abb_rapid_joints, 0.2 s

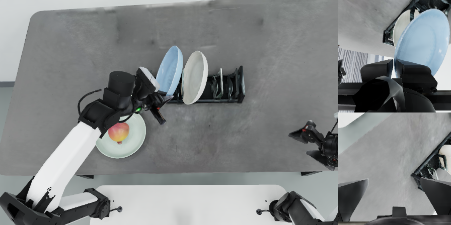R joints -37 68 63 -88 -34 -4, 183 -321 176, 29 48 -83, 46 69 56, 87. L joints -29 79 71 -33 24 17, 313 59 236, 41 -69 -60, 84 54 -4, 5. Camera -1 0 916, 36 8 -93, 2 -100 -7
T_ROB_R: MoveAbsJ [-37.4,68.0,63.1,-88.0,-34.1,-4.3], vmax, fine, tool0;
T_ROB_R: g_MoveTo 87.3;
T_ROB_L: MoveAbsJ [-29.1,78.6,71.0,-33.5,23.5,17.4], vmax, fine, tool0;
T_ROB_L: g_MoveTo 5.4;

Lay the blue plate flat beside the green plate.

T_ROB_R: g_MoveTo 88.0;
T_ROB_L: MoveAbsJ [-38.2,69.0,64.4,-41.3,14.3,31.8], vmax, fine, tool0;
T_ROB_L: g_MoveTo 0.0;
